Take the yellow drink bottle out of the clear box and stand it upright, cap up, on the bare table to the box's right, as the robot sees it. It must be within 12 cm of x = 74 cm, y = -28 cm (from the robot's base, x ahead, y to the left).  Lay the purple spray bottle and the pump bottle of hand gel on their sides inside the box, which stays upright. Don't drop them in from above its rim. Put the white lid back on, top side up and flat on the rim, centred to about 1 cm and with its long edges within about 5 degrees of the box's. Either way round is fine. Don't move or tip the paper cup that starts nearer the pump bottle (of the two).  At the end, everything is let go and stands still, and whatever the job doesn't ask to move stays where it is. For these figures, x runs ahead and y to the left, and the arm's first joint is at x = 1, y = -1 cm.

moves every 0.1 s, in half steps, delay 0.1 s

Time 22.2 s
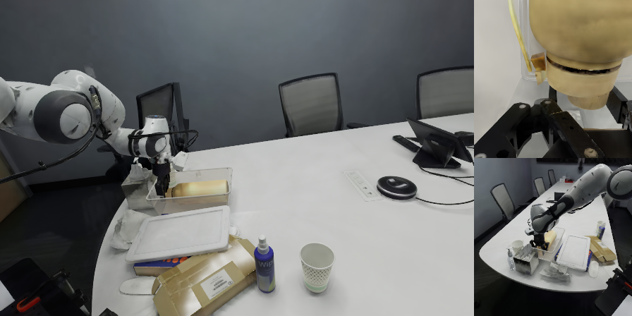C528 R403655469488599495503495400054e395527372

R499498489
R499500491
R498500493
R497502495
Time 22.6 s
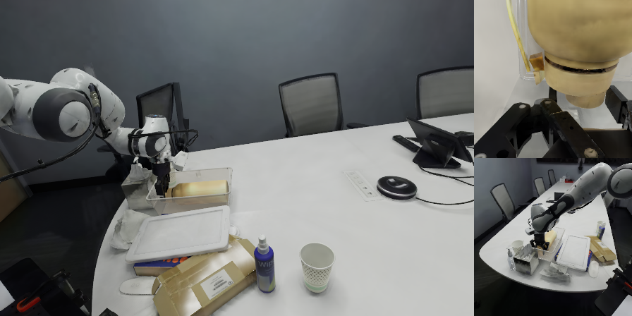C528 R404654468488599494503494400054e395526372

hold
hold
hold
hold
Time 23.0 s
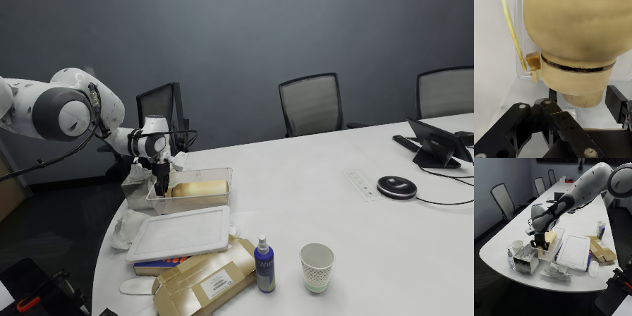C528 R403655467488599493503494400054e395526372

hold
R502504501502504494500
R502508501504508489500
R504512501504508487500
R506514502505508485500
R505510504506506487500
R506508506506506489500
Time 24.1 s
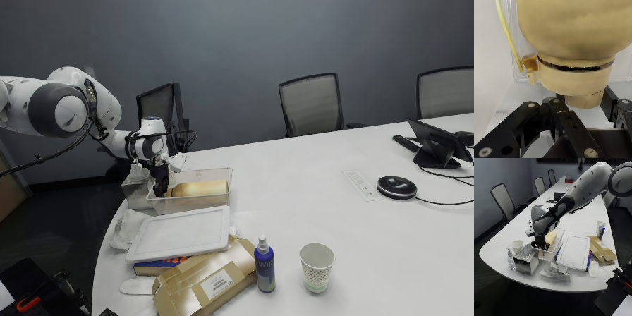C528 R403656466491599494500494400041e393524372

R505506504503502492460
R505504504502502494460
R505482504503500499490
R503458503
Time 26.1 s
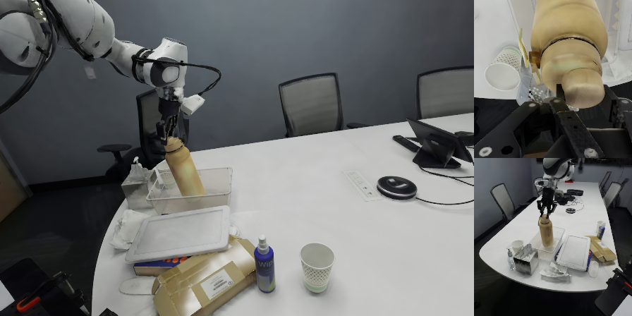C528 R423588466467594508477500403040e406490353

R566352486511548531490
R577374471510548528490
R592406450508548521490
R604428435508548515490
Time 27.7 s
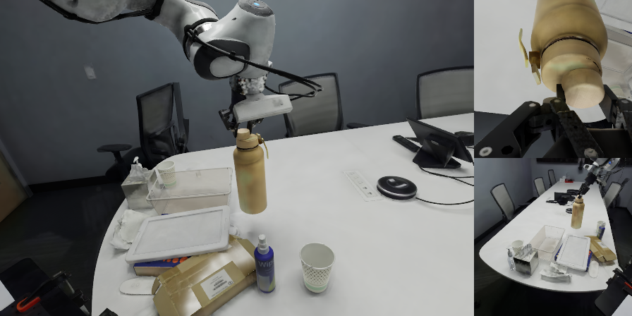C528 R496574423486589543404499470040e417476326

R582560489512528502490
R569566502512522502490
R544556519512512502490
R528544530512506502490
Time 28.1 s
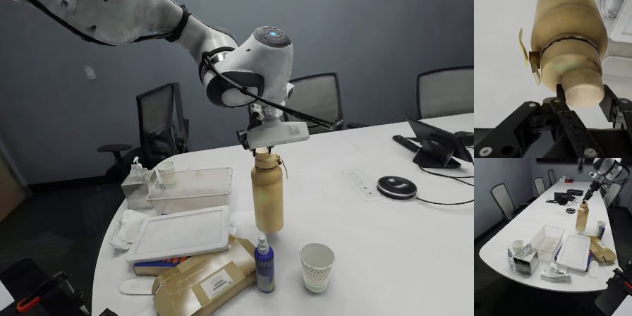C528 R508587415493589545401499486040e422480325

R518514540513500500490
R515488543513498500490
R515470545513496498490
R514464547515496499490
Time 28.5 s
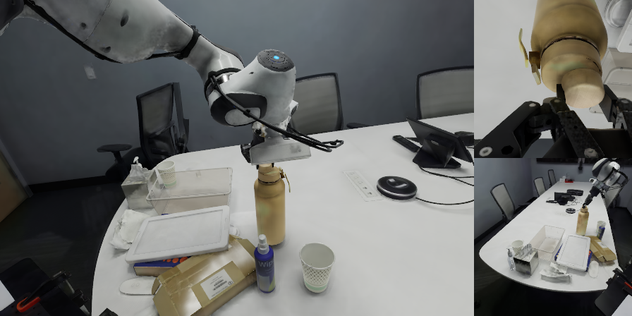C528 R509596414493589544401498489040e425484327

R515464545515496499490
R513464544513496498490
R513470538511496497490
R513480525509496499490
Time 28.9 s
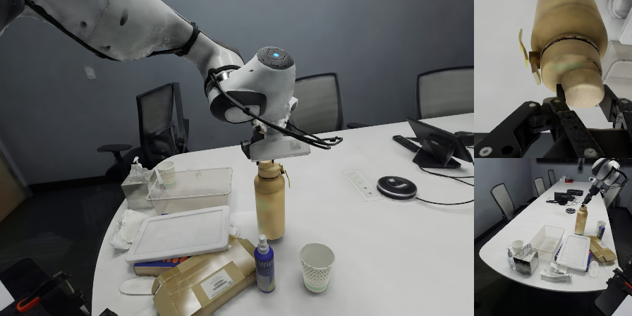C528 R509593417494588547401499489040e425484327

R508492513506496500490
R506500502
R501504496
R497502497
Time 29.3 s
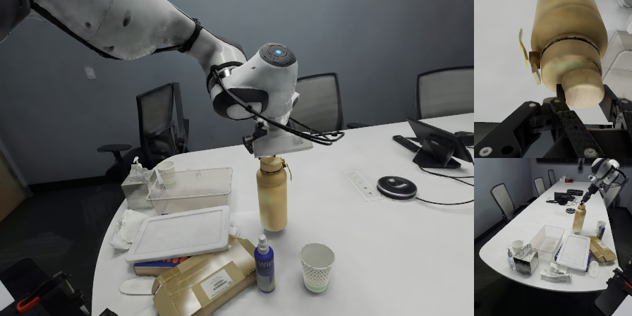C528 R511591420494586550401501488040e425485327

R494498498
R494496500
R496496501
R496498499
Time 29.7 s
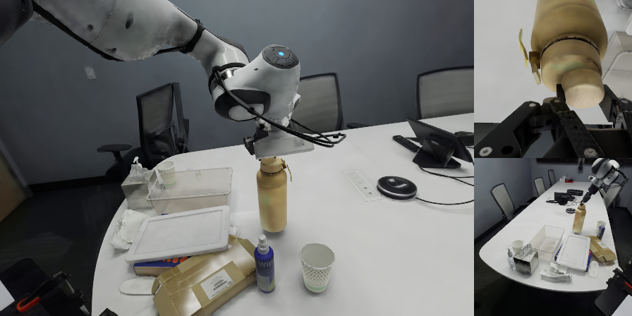C528 R511591419493586550401500487040e426486327

R497498497
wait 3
R499510502496502501490
R503520505494502500490
R506532508492502499490
R509544511490502499490
R511548510490502499490
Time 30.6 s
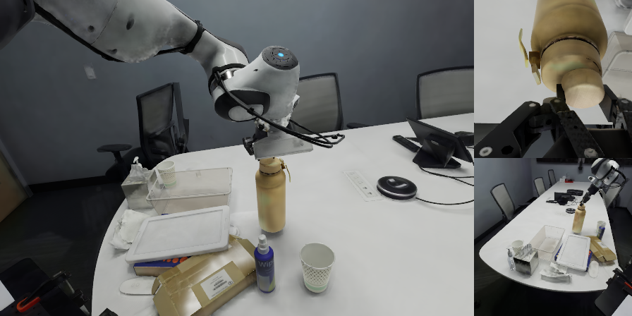C528 R510593420492586550401499486040e426486327

R515548507492502497490
R515542505494502498490
R518536504495504496490
R513526500495504496490
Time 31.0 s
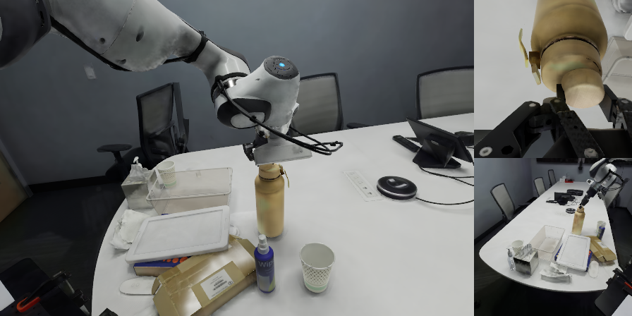C528 R509598421491587549401497486040e428489329

R510518495496502494490
R510512495496502494490
R510512495496502494490
R510512495496502494540
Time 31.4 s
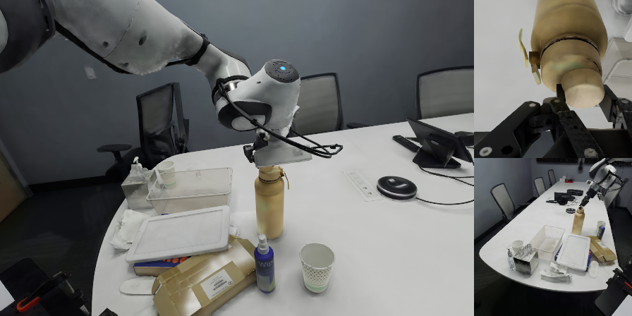C528 R509599421490587548401497486040e428490329

R510512495496502494540
R510512495496502494540
R508514494496502494534
R504516495495502496525
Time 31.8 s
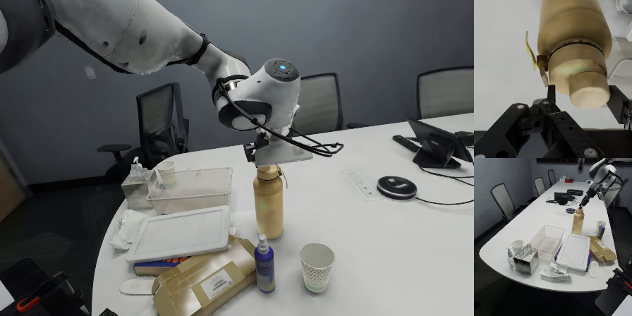C528 R510599421492587548401498486061e428490329

R499516496494502498516
R497516497496502501508
R496514499
R496510499
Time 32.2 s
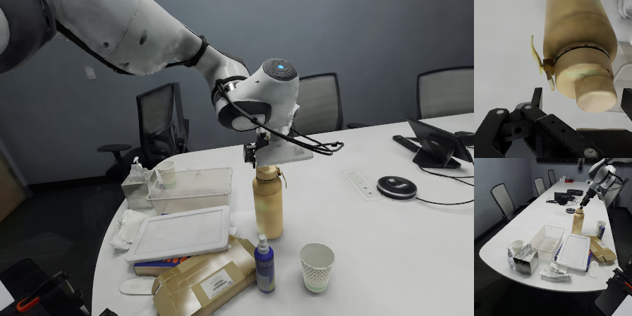C528 R511600420493588547401499487082e428490330

R498504499
hold
hold
hold
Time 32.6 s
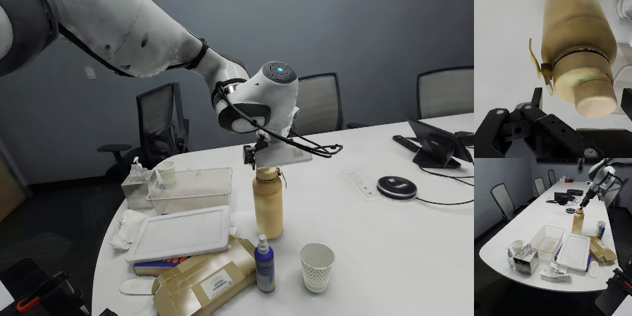C528 R511601420493588546401499487082e428490330

R500478494
R502460486
R502448463502498501500
R497440438504498501500
R487466399509494505500
R477494366513488506500
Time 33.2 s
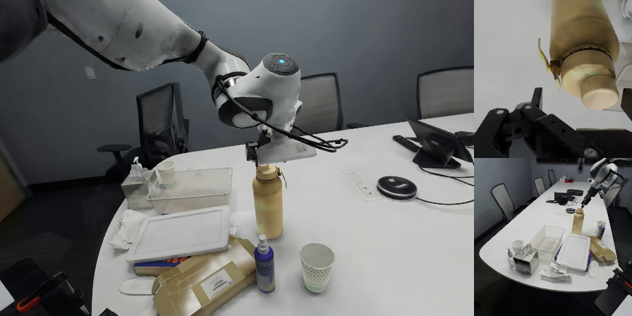C528 R514596416496588547401501489082e427488327

R467520346516484508500
R463534338520482509500
R460538341522482509500
R460534348523482508500
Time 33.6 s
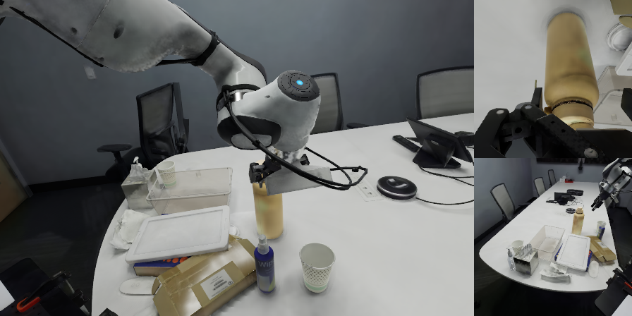C528 R514602393492586550401500485082e429483317

R462532355525482506500
R464528360526482504500
R467526365526482504500
R473528371528484503500
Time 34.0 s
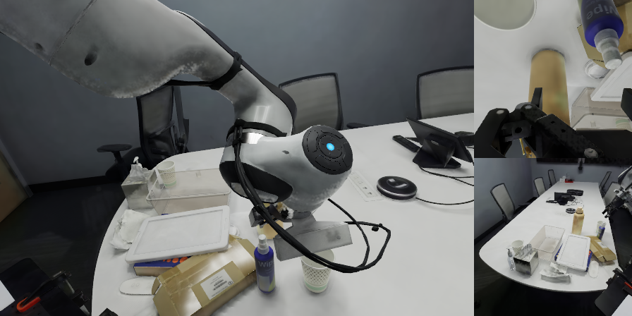C528 R511612367486582555402497478082e432483305

R476534408527486502500
R480542441525488502500
R482542492519490500500
R486538529517492499500
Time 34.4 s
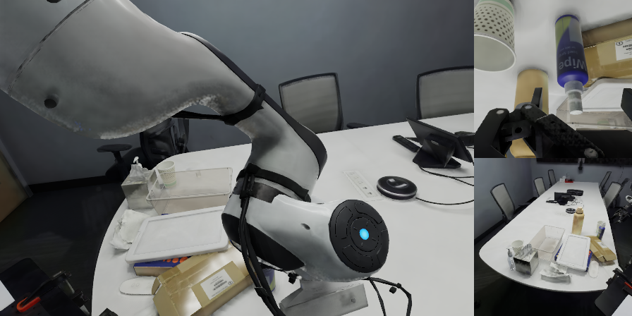C528 R507619348481578560404497473082e434485296

R493518542513494498500
R505502537511496497500
R514490528510498495500
R520486521510500495500
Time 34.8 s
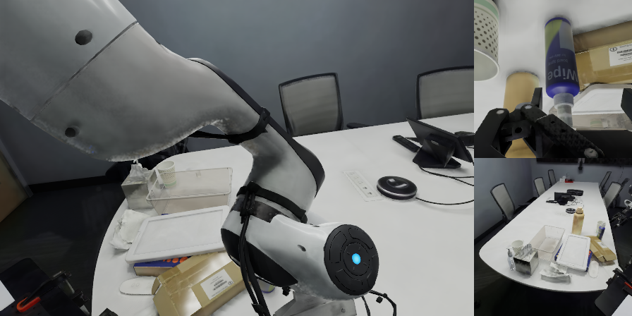C528 R503624350478576561405496470082e436488296

R520486517510500495500
R518488516510500495500
R514490515509500497500
R507494511507498498500
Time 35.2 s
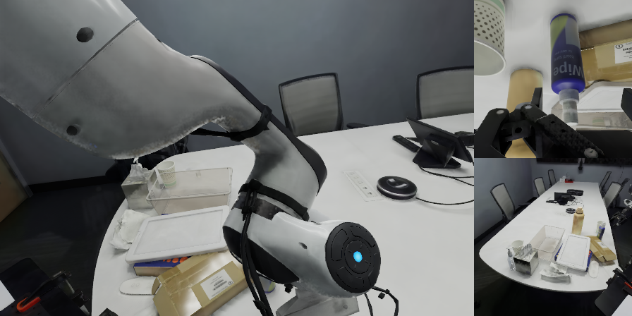C528 R505623352479576562404498471082e436489296

R502498507
hold
hold
R496496499
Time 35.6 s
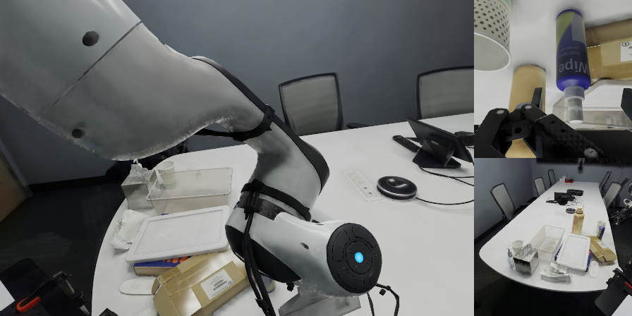C528 R506623353480575563405500470082e437489296

R499496497
R498496499
hold
hold
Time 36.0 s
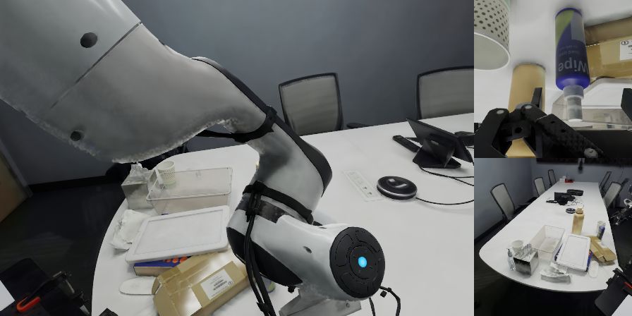C528 R506623353479574564405499470082e437490296

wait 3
R494514511
R492528525
R486548542
R487566553
R491578560
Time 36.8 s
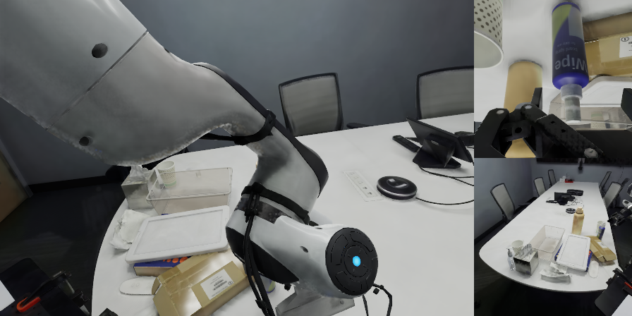C528 R503625356477573565405498469082e438491297

R494582561497504495500
R499574552497504495500
R503564543496504494500
R508548528496502494500
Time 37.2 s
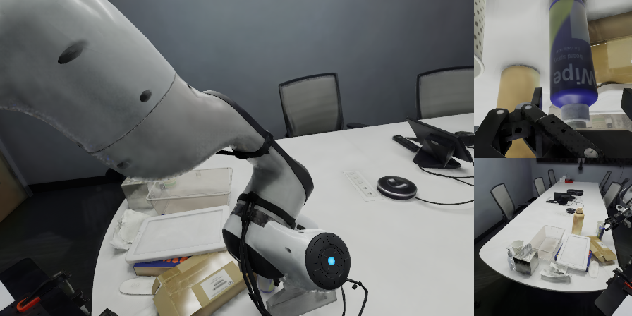C528 R500635365477572565405498469082e441497300

R510536520496502494500
R513524511496502494500
R513518504496504494500
R512514502496504494460
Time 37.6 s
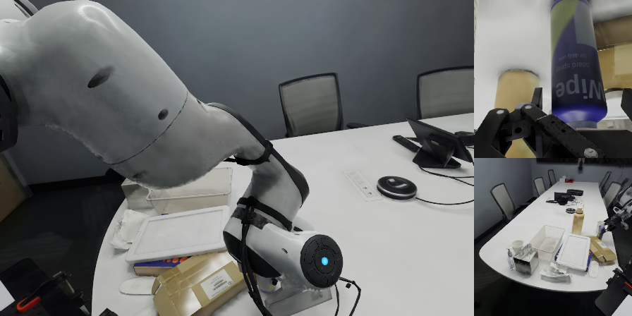C528 R499639368477573565405498469082e443500301

R510512501497504495460
R510512501497502495460
R510512501496502494460
R508510501497502497460
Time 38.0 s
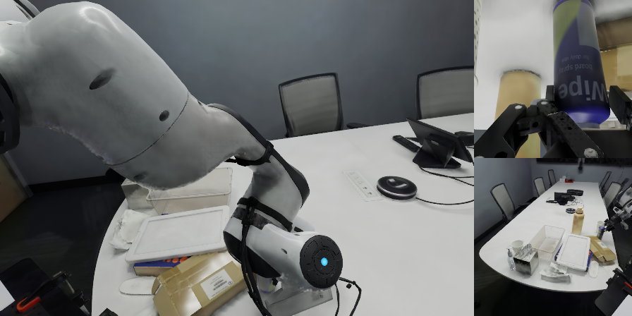C528 R500639368478573565405498470055e443501301

R504508501497502497460
R503488497497502497460
R504466495496500499460
R493434502496496494490
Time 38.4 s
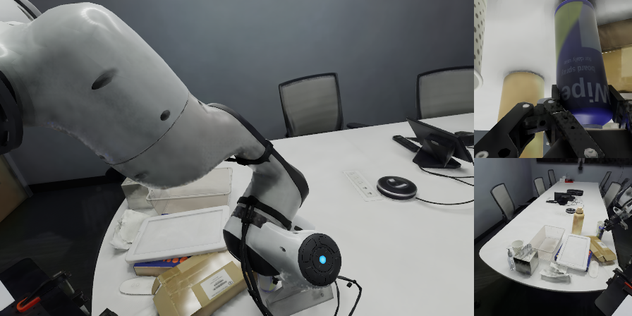C528 R501639369479573565405499470049e443500302

R484400511494492492490
R458374539490486484490
R434360560487478477490
R408360581482472471490
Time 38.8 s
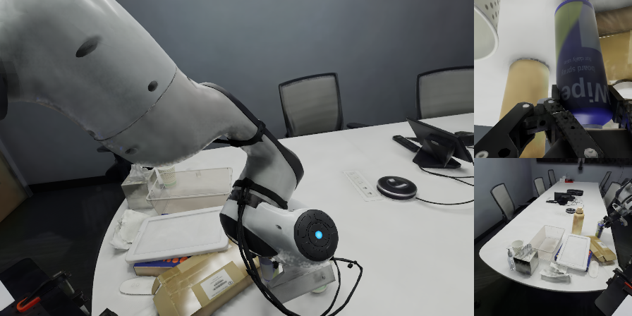C528 R502631373482575563406505467049e439494304

R393366589480468466490
R386382591478466463490
R388398589477464461490
R395420589476464458490
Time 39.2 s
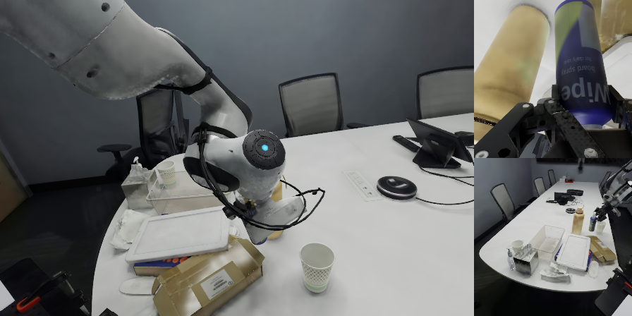C528 R491615392488582556414519453049e427481313

R402438594476466458490
R409460605476466458490
R412476612476466456490
R421492619477466455490
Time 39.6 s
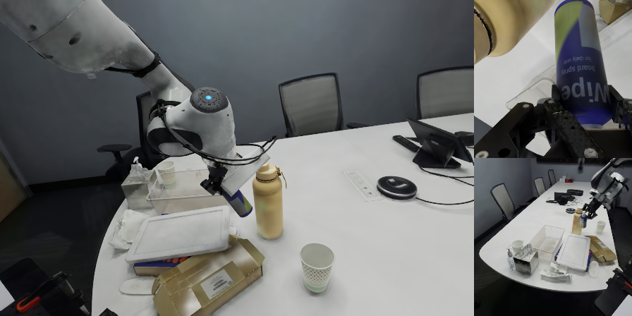C528 R476608411497589545431531435049e416475323

R428502624477466455490
R432510629479466455490
R438514637480466453490
R442514643480466453490
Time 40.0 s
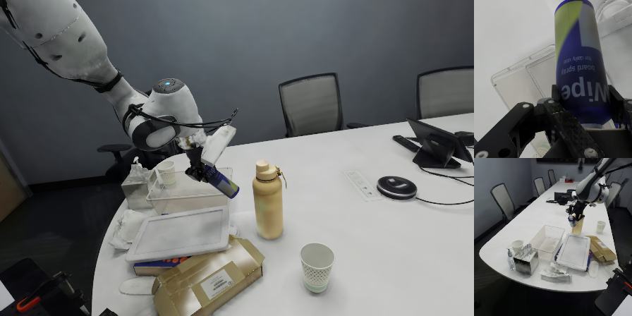C528 R462609431511593536454537419049e405476338

R445512648480466451490
R446510651481466449490
R448510651481466449490
R458522634483472455490
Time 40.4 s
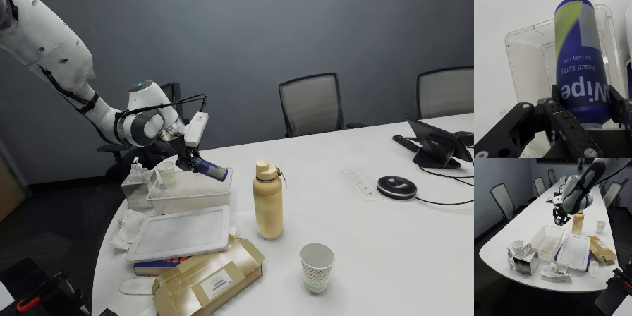C528 R449611454526591531481537409049e389484355

R469536614483476461490
R495548572486486472490
R518554542488494479490
R533536515492502487490
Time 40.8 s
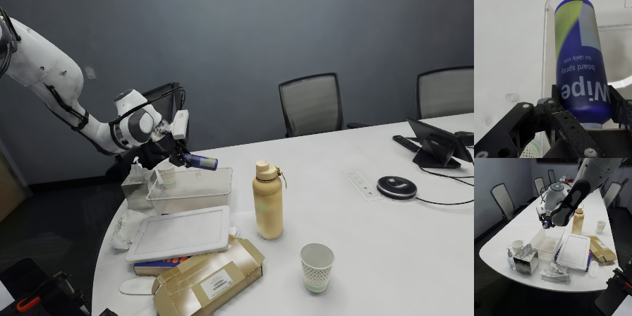C528 R438617471537587532502534406049e376495366

R537516502492506491490
R532498498496506494490
R525488496495506496490
R519486494496506499490
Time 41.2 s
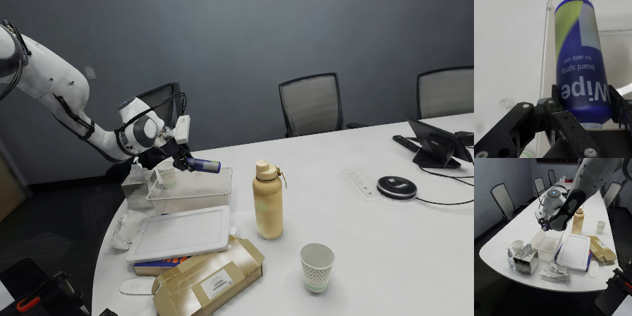C528 R441622473540586531504532405049e375501369

R516488490496506499490
R514492490496506501490
R509494490496504501490
R505494491
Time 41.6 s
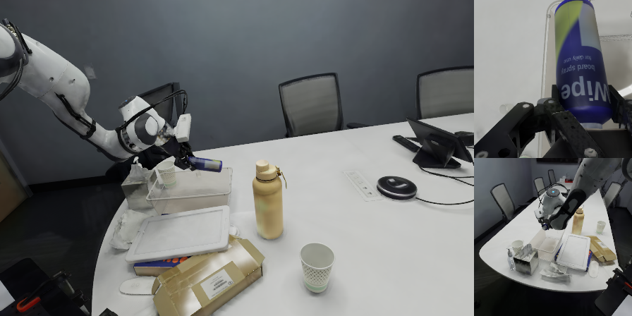C528 R443621473541586530503531405049e376501369

R500494494
R495496496
R492496497
R492498497
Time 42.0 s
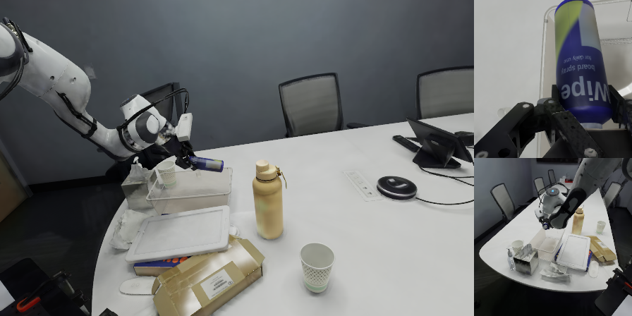C528 R444620472542586528502530405049e376501369

R493500496
R495502496
R497502495
R499502496
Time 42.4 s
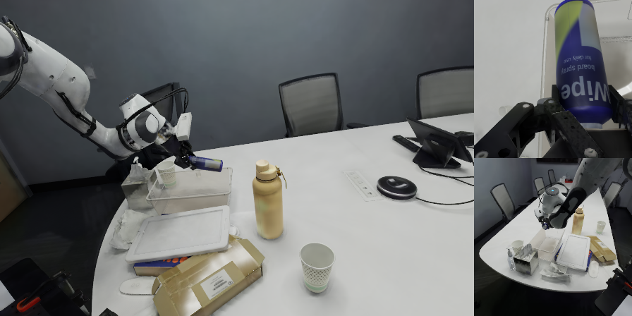C528 R443620473541586528502530405049e376501369

R499500496
hold
hold
hold
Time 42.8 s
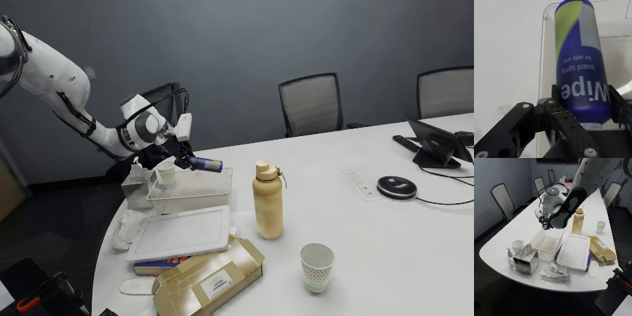C528 R443620472541587528501530405049e376500369

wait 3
R499520502
R499540502
R499570502
R500596506
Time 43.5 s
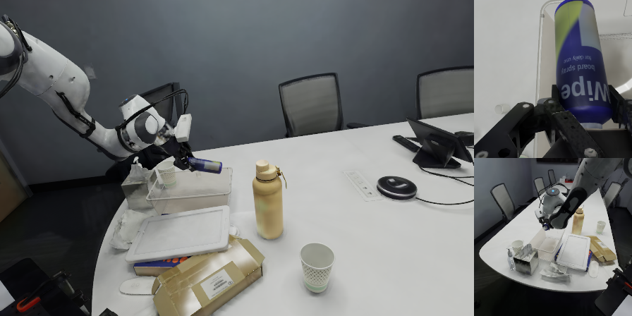C528 R442622471541587527501529404049e376501369

R504616512
R508626520506500496490
R510628527508500496490
R513626532508500496490
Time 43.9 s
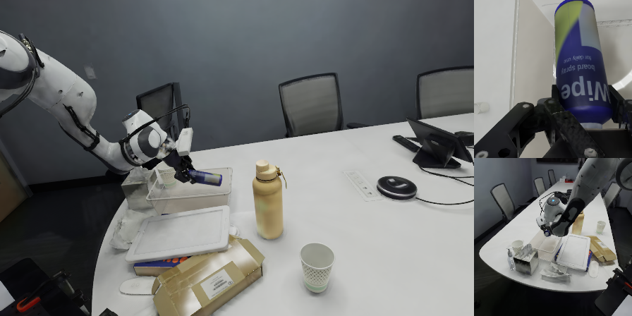C528 R441636468540588525501527404049e377509372

R507614536508500496490
R501604540509498497490
R496588543509498497490
R492578544509498497490
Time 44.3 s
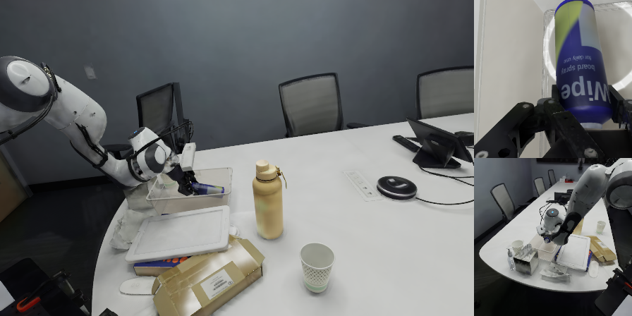C528 R440651469540588525501527404049e378521375

R493566540508500496490
R494562532507500498490
R499554523
R501546517
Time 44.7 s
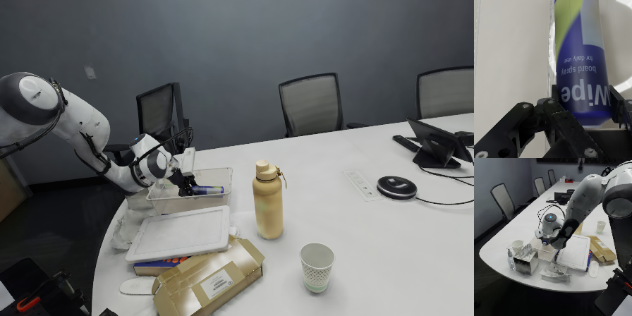C528 R439656473540587527501529404050e378527376

R504538512503500497514
R503534509503500499514
R504532508503500499515
R504530508503500499509
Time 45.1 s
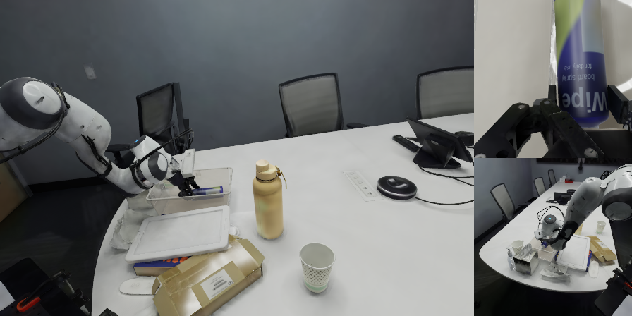C528 R439658473541587528501530405059e378530376

R503528505
R501522503
R500514500
R500506500
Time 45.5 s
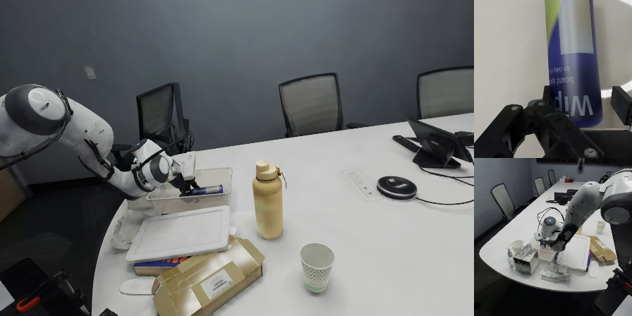C528 R439661474541587528502530405064e378533376

hold
R501496498
R501496498
R501496498
R499496497
R498496499
R498496499
R496496499
R497498497
R497498497
R489478490
R478458484
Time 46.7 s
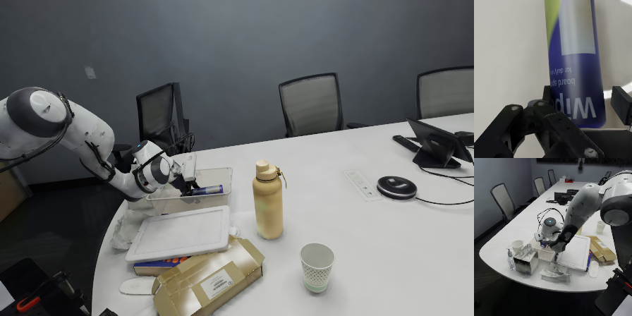C528 R439662475541586529502531405064e378534376

R460426474499504502500
R445398469499508504500
R430380477500518513500
R416372485502528520500
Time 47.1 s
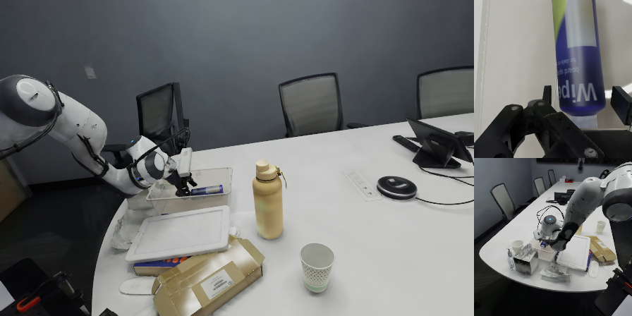C528 R435654475541586531501533406064e374527376

R408376499503544530494
R397380512502554539494
R389386524505562544493
R386388532506564546500
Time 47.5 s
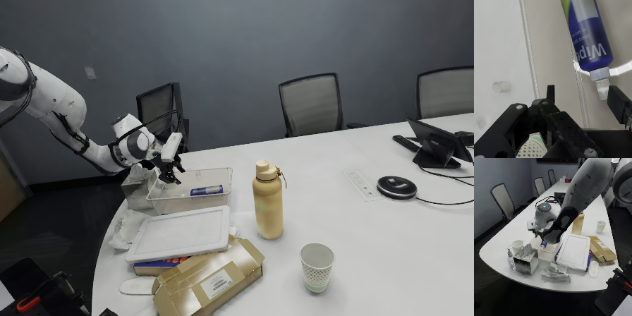C528 R422636479536589528477537410058e369512373

R387390536508566547495
R388392539508568547500
R388398539508568547495
R388402539510566547500
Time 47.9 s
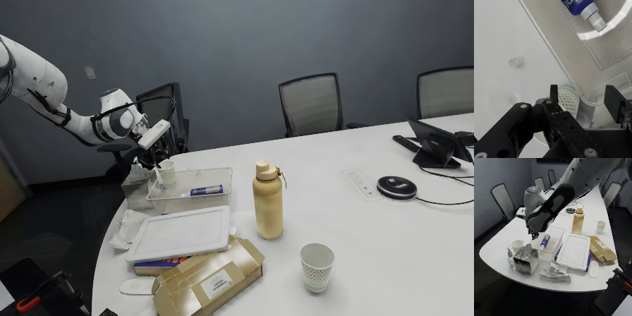C528 R405620485523594524440533427052e366502370

R387420536510566547500
R386438534508566547500
R385466529508566545500
R384488527508564545500
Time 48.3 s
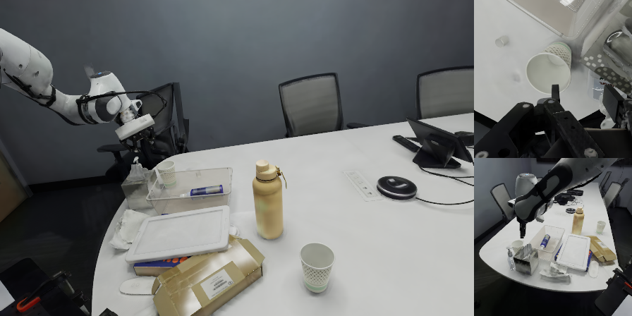C528 R387609491508596527413520455049e364498368

R399516526506556538500
R418534530506546532500
R451546534506532521500
R475556538504520512500
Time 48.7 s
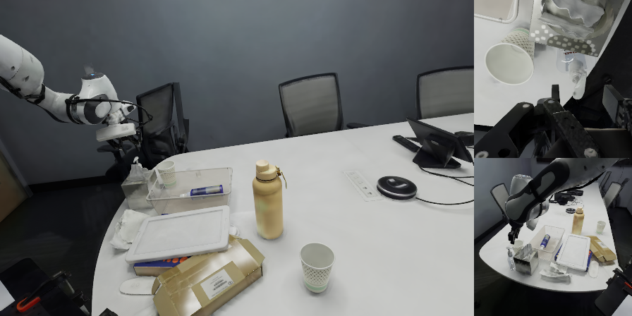C528 R371610494497596529402503481049e361499368

R493544534503510505500
R501526530
R504508527
R505498523
